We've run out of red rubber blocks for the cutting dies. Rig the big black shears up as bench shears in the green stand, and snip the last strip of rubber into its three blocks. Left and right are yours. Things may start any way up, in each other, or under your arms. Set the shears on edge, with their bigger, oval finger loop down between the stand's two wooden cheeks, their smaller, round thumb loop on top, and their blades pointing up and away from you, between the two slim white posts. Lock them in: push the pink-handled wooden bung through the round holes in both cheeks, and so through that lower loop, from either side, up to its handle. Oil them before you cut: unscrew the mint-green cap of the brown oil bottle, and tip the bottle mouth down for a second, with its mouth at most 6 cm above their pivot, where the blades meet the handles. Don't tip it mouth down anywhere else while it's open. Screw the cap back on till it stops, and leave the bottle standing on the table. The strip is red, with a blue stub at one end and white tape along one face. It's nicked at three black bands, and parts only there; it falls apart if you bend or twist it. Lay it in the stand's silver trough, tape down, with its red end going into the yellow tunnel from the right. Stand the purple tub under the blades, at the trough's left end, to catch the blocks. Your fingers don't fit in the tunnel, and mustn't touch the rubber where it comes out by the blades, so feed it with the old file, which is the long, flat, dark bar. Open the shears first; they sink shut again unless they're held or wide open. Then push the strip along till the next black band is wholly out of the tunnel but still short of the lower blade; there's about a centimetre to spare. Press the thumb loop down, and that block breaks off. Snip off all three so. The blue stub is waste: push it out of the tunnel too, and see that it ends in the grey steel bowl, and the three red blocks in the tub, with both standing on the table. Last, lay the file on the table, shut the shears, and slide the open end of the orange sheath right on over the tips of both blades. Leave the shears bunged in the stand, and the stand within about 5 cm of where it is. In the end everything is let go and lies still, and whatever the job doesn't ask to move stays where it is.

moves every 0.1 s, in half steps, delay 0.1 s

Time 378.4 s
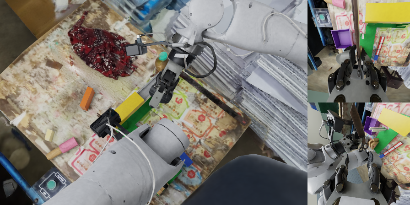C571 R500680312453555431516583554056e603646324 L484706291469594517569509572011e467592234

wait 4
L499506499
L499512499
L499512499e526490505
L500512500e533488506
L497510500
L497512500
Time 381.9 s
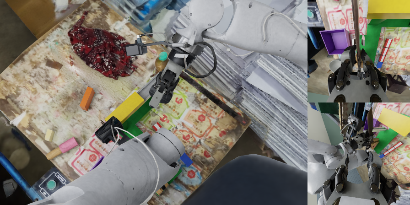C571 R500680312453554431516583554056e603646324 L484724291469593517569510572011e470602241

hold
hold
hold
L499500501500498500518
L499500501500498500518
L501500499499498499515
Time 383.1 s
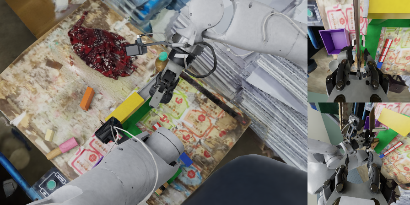C571 R500680312453554431516583554056e603646324 L484724291469594516568510573027e469602241

L511434497501512499500
L494444500500520500500
L476458502497526500500
L469466507499532499500
L459474506497534497500e496460469
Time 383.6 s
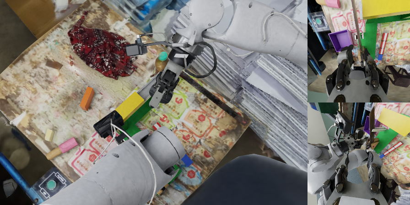C571 R500680312453554431516583554056e603646324 L484711290473594520579510561027e466593234

L456480506496534499500e509456473
L447480508496536504506
L449486508496536502506
L449488508496536499505
L451490506496536499500
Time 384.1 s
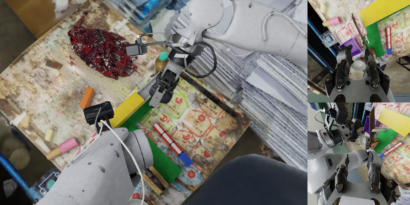C571 R500680312453554431516583554056e603646324 L475707292481595524593510535032e464586228

L449492508497534500500
L449494508496534502500
L451496509494536500500e471506487
L451496509496536499500e465510487
L452500508497534497505
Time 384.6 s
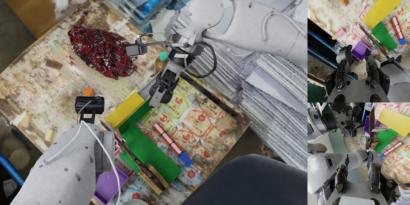C571 R500680312453554431516583554056e603646324 L464705293492597524600509497034e459585224

L452502508497534500505
L452508508496534499505
L452510508496536499500
L449516508494536500500
L451522509496534499500
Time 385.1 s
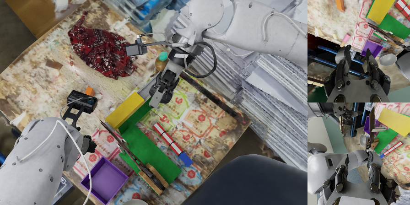C571 R500680312453554431516583554056e603646324 L454707295502598522593506464039e453590224

L452530508496534499500e464546507
L452538508496536499500e465554509
L457550509497536497505
L457560509496534499505
L472542501497518500500
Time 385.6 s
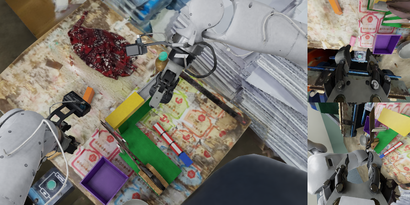C571 R500680312453554431516583554056e603646324 L442715297510598516576503435042e447602227

L479544502497516500500
L476552505497524500500
L473562503497522500500e484574512
L485540502497512500500e487550505
L492532503500510497500
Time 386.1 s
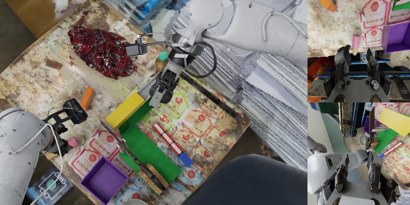C571 R500680312453554431516583554056e603646324 L436727297513599512563501423043e445615231

L487530505499512499500
L489532500497512500500
L492526503500510500500
L492522500499508499500
L493518499497506500500
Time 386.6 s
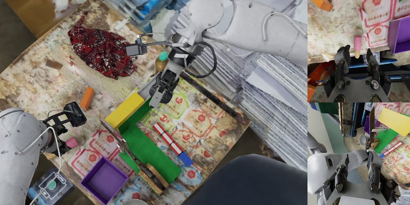C571 R500680312453554431516583554056e603646324 L433734298515598510556500417043e444624232

L494516500499506501500
L496514502
L494516500500506500500
L496514499500506500500
L499508499
